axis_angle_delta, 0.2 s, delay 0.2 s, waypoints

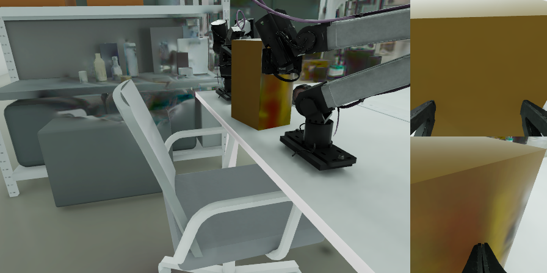R 5 -109 202, 42 88 -22, 90 -43 2, 0. L -36 83 201, 20 -96 -19, -98 -20 -1, 72. Camera -401 -880 302, 21 91 -36, 97 -23 -3

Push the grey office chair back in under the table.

right position: 0.0 -1.7 1.9; rotation: -0.77 0.39 0.49 9.6
left position: 0.2 1.5 2.3; rotation: 0.94 0.33 0.08 6.2; gripper: 7.2
